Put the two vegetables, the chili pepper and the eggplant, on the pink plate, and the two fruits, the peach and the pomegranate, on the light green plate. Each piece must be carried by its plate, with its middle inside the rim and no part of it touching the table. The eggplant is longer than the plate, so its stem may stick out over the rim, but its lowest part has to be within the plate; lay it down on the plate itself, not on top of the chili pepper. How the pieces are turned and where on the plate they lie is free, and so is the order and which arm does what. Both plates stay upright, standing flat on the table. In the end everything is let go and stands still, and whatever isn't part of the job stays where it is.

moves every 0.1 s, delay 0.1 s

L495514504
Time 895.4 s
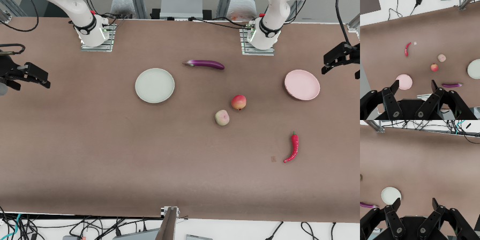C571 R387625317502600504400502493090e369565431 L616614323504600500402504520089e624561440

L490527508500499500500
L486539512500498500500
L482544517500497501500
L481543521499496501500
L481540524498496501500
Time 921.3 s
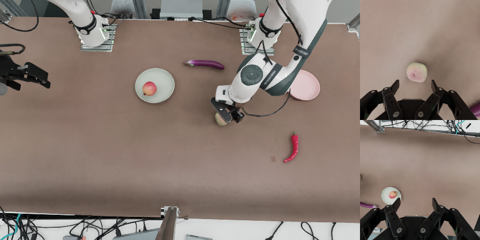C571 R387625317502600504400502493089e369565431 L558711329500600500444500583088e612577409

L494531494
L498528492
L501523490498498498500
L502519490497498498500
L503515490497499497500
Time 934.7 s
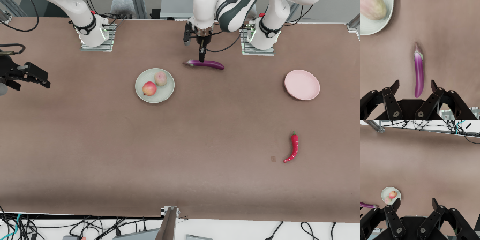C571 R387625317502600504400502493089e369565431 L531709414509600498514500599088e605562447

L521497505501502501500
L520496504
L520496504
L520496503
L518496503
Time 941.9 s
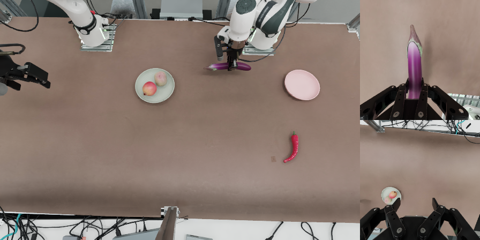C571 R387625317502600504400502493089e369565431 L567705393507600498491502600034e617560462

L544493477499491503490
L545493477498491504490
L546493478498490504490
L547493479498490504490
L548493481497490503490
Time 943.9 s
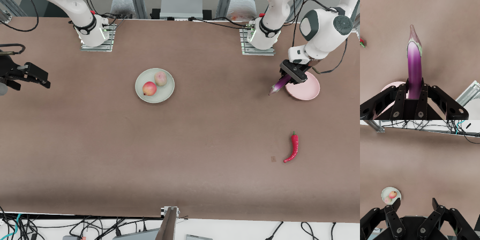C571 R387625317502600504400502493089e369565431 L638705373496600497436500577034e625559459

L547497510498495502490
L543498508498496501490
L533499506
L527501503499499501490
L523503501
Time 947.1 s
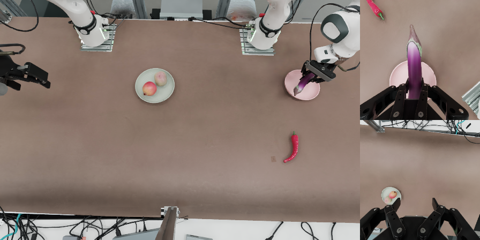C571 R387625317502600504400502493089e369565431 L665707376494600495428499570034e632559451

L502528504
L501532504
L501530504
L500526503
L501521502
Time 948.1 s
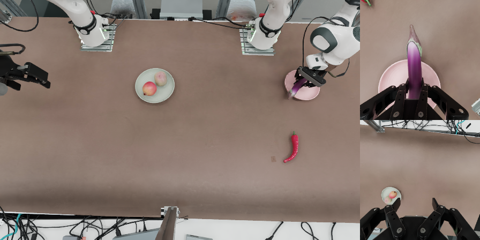C571 R387625317502600504400502493089e369565431 L666721377493600495428499570034e635563436

L500511499
L500509499
L500507499
L500504498
L500502498
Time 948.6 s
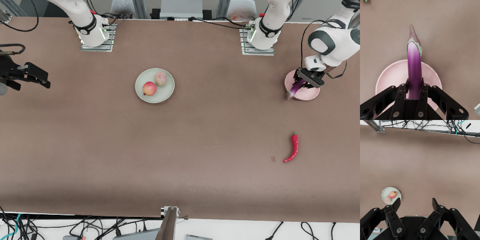C571 R387625317502600504400502493089e369565431 L666724377493600495428498570034e636564432

hold
hold
hold
hold
hold
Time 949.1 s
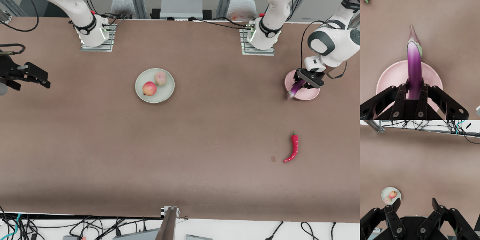C571 R387625317502600504400502493089e369565431 L666724376494600495428499570034e636564432

hold
hold
hold
hold
L500498501500499500520
L500498501500499500520
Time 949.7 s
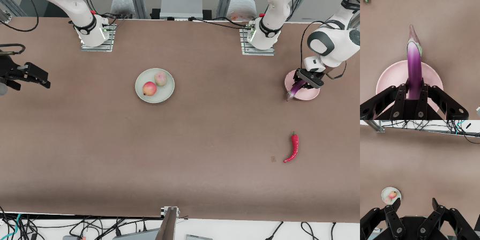C571 R387625317502600504400502493089e369565431 L666724376494600495428499570034e636564431

L500495501500499500520
L500492501500499500515
L501468500
L502444499
L499435485500497501500
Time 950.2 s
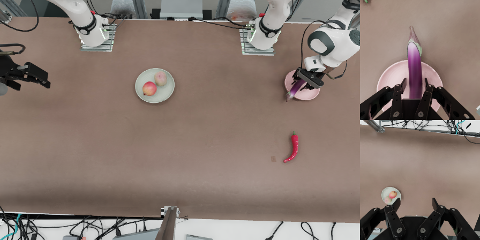C571 R387625317502600504400502493089e369565431 L666723376495600496429499570054e636563433

L495433472499495501500
L491449464499494500500
L490467461501493498500
L491484460503491498500
L492494458505490497500
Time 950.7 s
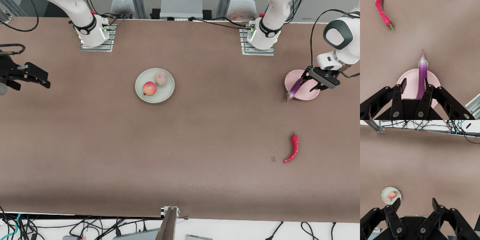C571 R387625317502600504400502493089e369565431 L663705363493599492425500566054e632560446

L496500457505490497500
L498503454506489497500
L499505453506488497500
L500504453506488498500
L500503452506487497500
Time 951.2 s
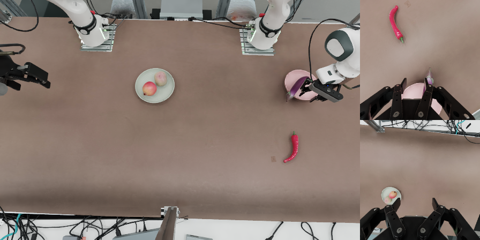C571 R387625317502600504400502493089e369565431 L658704347494600493418499557054e632562436

L500502452506487497500
L500501452505487497500
L500501452505487497500
L501501452505487496500
L502501452505487496500
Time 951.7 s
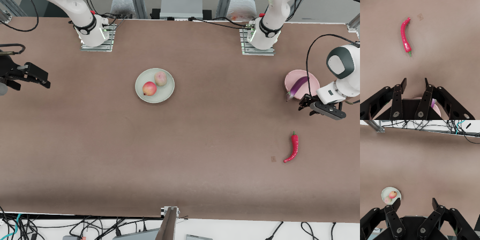C571 R387625317502600504400502493089e369565431 L654704329495600495411498545054e632567422

L502501451505487496500
L503502451505488496500
L504502451504488496500
L505504453504489496500
L506505458504490496500
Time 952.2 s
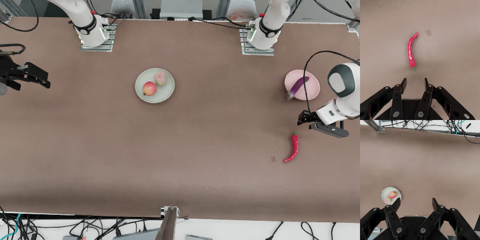C571 R387625317502600504400502493089e369565431 L649705311496600496406497534054e631574410

L508505465504491496500
L509505471504493496500
L510504476503494496500
L511502480503494496500
L511501484503495496500
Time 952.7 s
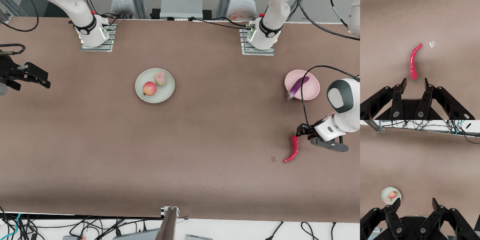C571 R387625317502600504400502493089e369565431 L647708299497600497404497528054e630581401

L511499487503495496500
L512499489503495496500
L512499490503495496500
L513498493502496496500
L513498493502496496500
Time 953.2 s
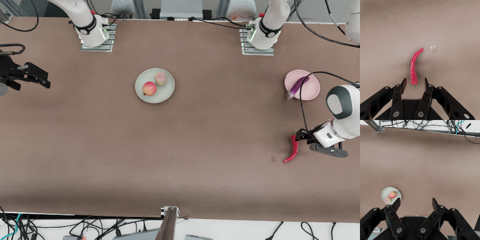C571 R387625317502600504400502493089e369565431 L646709295497600498404498526054e630585398

L512498494502496497500
L513498495503496497500
L513497497503497497500
L513497498503496497500
L513496499502496497500
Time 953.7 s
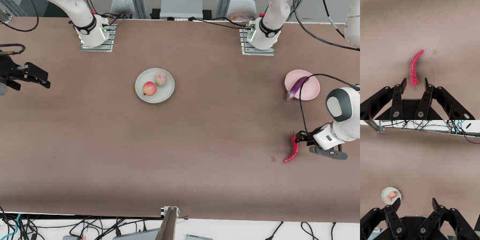C571 R387625317502600504400502493089e369565431 L646710293497600498404498526054e630586397

L513496499502496497500
L513496500502496497500
L513496500502497497500
L513497500502499496500
L510499500501500497500
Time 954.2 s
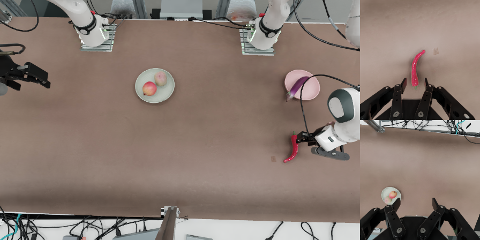C571 R387625317502600504400502493089e369565431 L647709293498600499403498523054e630587396

L505500500
L502501500
hold
hold
hold
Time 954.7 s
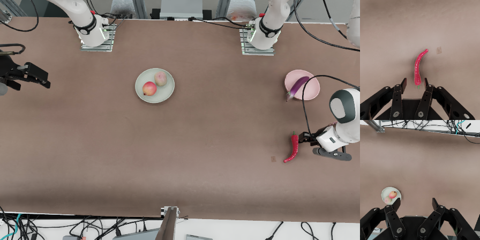C571 R387625317502600504400502493089e369565431 L649709293500600500403500523054e630588395

hold
L499514499500499500500
L499528498500498500500
L499538497
L499537495499498500500
L498533494
L497526494
L496520494
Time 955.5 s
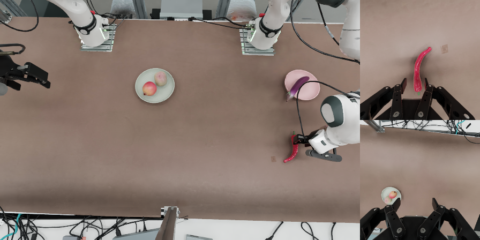C571 R387625317502600504400502493089e369565431 L650721293501600502402500521054e630593392

L496515495
L495512495
L496508496
L496508496
L496508496
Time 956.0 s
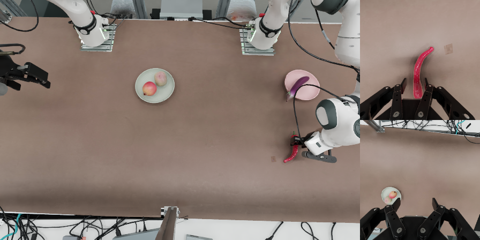C571 R387625317502600504400502493089e369565431 L650726293501600502402501521054e631596389

L495510496
L495511496
L495509496
L496506496
L496503496
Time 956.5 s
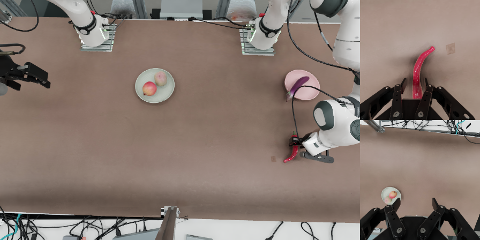C571 R387625317502600504400502493089e369565431 L650729293501600502402501522054e631597388

L496501496
L496500497
L497500498
L497500499
hold
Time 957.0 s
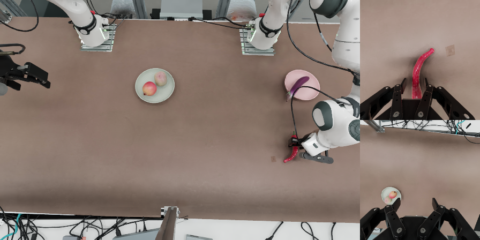C571 R387625317502600504400502493089e369565431 L649730292501600500402501521054e631598388

hold
hold
hold
hold
hold
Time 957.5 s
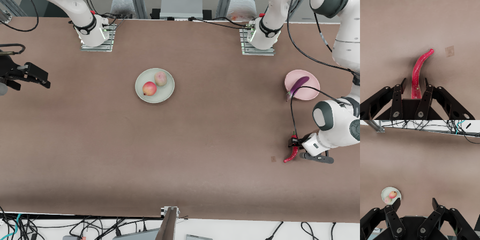C571 R387625317502600504400502493089e369565431 L649730292500600500402500520054e631598388

L500500501500500500460
L500500501500501500460
L501499501500501500460
L501499501500501500462
L501499501500501500477
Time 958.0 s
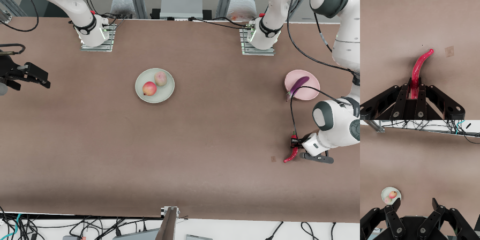C571 R387625317502600504400502493089e369565431 L649730292500600500402500520020e631598388

L501498501500501500482
L506479515500501500483
L512459528500500500483
L518443545500501500490
L522432560
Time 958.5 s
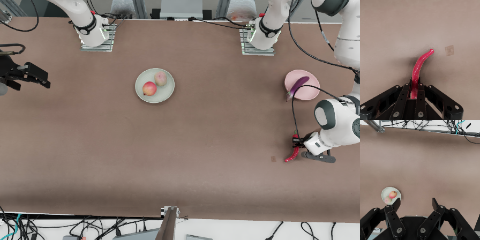C571 R387625317502600504400502493089e369565431 L651727293500600499402500520017e631595390

L516445554
L513455555501503500490
L510466554502505499490
L507478544502505499490
L511482545502506498490
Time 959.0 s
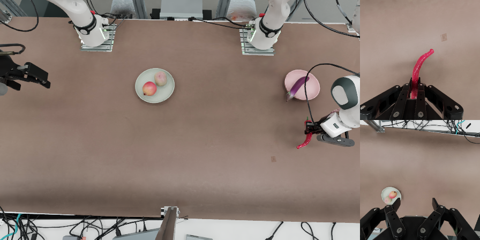C571 R387625317502600504400502493089e369565431 L657710307498600498403499523017e633580404

L515482547501507498490
L519485552501508498490
L521486556501509497490
L522487558500509497490
L521488559500510497490
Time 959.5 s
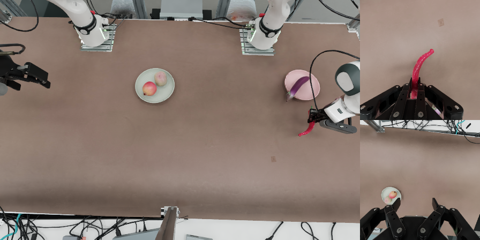C571 R387625317502600504400502493089e369565431 L662707320497600500405498530017e634573413

L520489559500510497490
L520490559500510497490
L519490558500510497490
L519490558500511497490
L518490558500511497490
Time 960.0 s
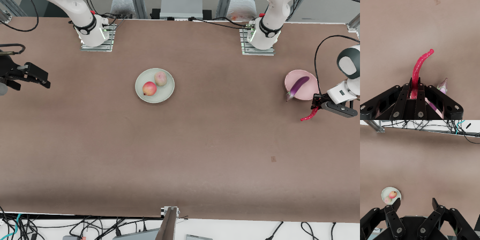C571 R387625317502600504400502493089e369565431 L670707338497600500408498540017e636567423

L518491557500510497490
L518492557500510497490
L517492556500509498490
L516494555500509498490
L514496550500508498490
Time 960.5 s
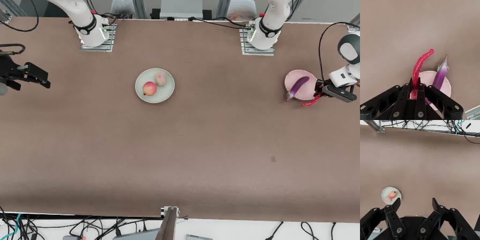C571 R387625317502600504400502493089e369565431 L677707355498600500413498549017e636564433

L511497544499507498490
L508497537499506498490
L506496531500505498490
L504496526500504498490
L503495522500504498490
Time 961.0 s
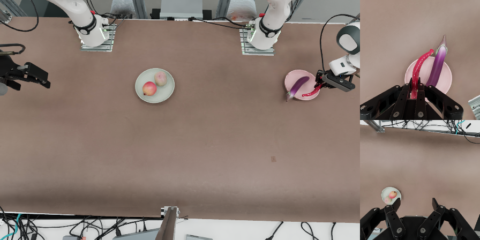C571 R387625317502600504400502493089e369565431 L682709368498600500416498554017e637562438

L502495519500503498490
L502495518500503498490
L502495517499503498490
L502496517499503498490
L502496518499503498490
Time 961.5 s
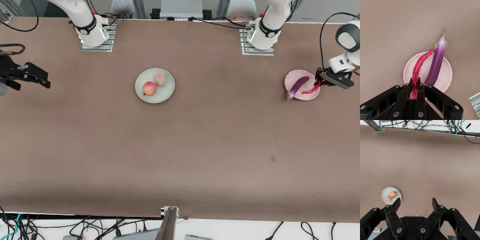C571 R387625317502600504400502493089e369565431 L684710372498600500416498555017e637562440

L501494515500503498490
L500493512
L499492510
L498491509
L498491509
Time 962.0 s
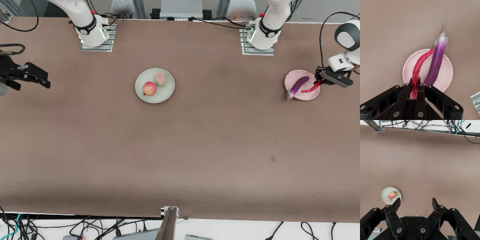C571 R387625317502600504400502493089e369565431 L684711374499600500417499555017e638562440

L498491509
L498492508
L498494506
L498496503
L499499501
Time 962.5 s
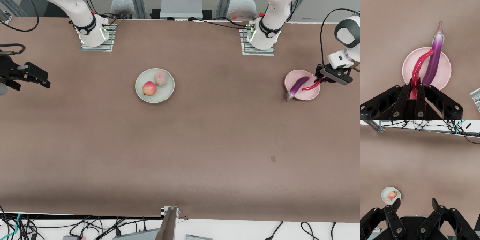C571 R387625317502600504400502493089e369565431 L684709376500600499418500558017e637561444

hold
L500502499
L500502499
L501502499
L501502498
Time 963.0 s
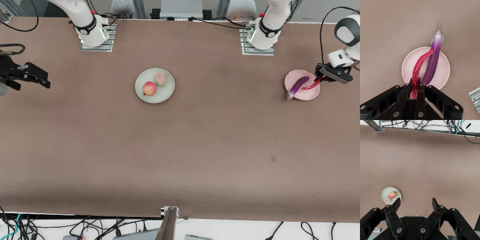C571 R387625317502600504400502493089e369565431 L684708376500600499418500557017e636561445

L501502498
L501502498
L501502497
L501502497
L502515496
L503526494500501500490
L504531494
L503534493
L502532493
L501528493
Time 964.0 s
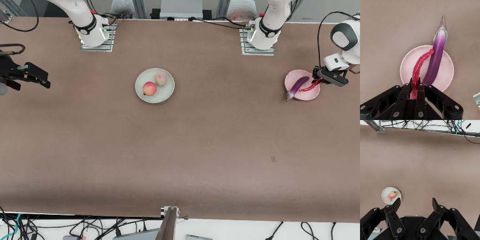C571 R387625317502600504400502493089e369565431 L684715376501600501418500557017e638562438

L501523494
L501519494
L502513495
L502512496
L502511496
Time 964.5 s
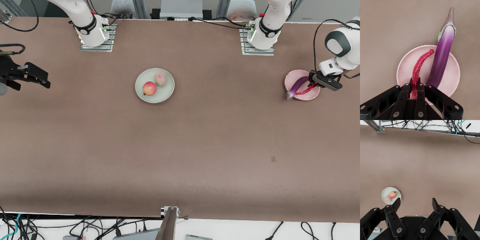C571 R387625317502600504400502493089e369565431 L684722376501600502418500557017e641565430

L502512497
L503514497
L503512498
L504509498
L504506498
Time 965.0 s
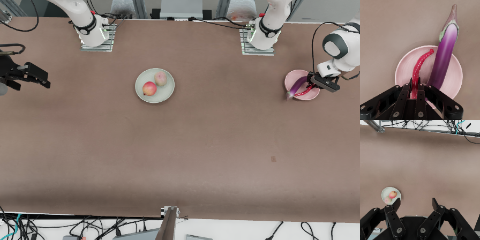C571 R387625317502600504400502493089e369565431 L684724375500600501418500557017e641566427

L504504498
L504503498
L504504498
L503504500
L502503500
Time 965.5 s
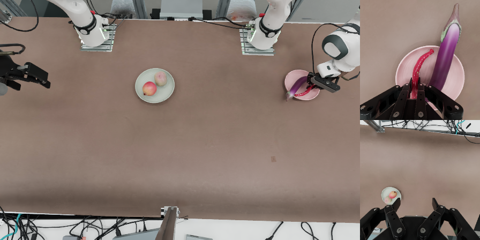C571 R387625317502600504400502493089e369565431 L684725375500600500418500557017e642567426

L501502500
hold
hold
hold
hold
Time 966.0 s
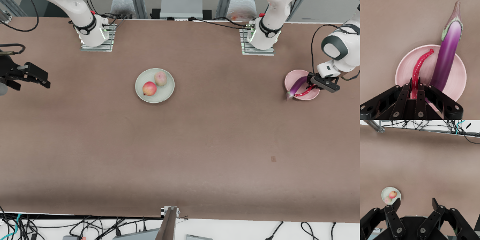C571 R387625317502600504400502493089e369565431 L685726375500600500418500557017e642567426

L500499500500500500522
L500498500500500500522
L500495501500500500522
L500493501500500500514
L499468501
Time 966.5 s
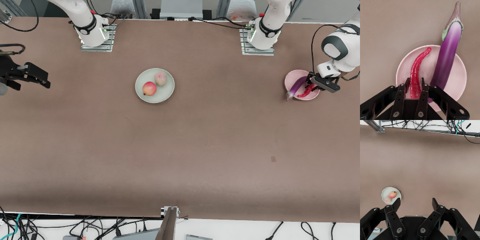C571 R387625317502600504400502493089e369565431 L685726375500600499418500558038e642567427

L499444502
L498421503
L496430504
L494424506
L492443510
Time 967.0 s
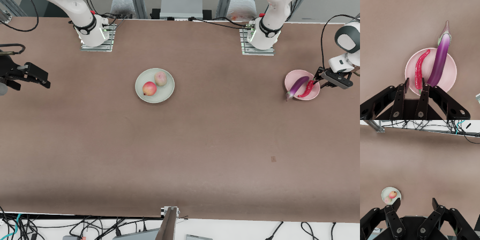C571 R387625317502600504400502493089e369565431 L687710372499600499419499559039e638562438

L493460511
L495477511
L496489512502499498500
L497496513503499498500
L497497513503499498500
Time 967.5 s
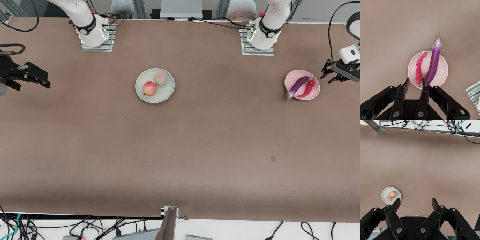C571 R387625317502600504400502493089e369565431 L685698372498600497419500559039e634560451

L497496512503498498500
L498496511502498498500
L498495509
L497495506
L497495504
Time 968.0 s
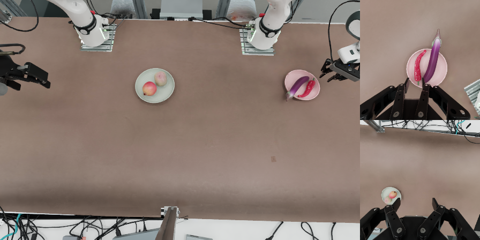C571 R387625317502600504400502493089e369565431 L685698374499600500418499558039e634560452

L497496501
L499498500
hold
L501502499
L501502499
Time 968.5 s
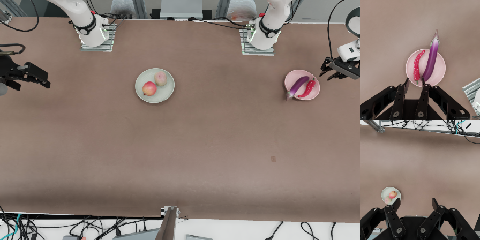C571 R387625317502600504400502493089e369565431 L684697375499600499418500557039e633559455

L501502499
L501502499
L502502499
L502502499
L502502499
L502502499
L502502499
L502502499
L502502499
L502502499
L502502499
L502501499
L502501498
L502500498
L502499498
L501499498
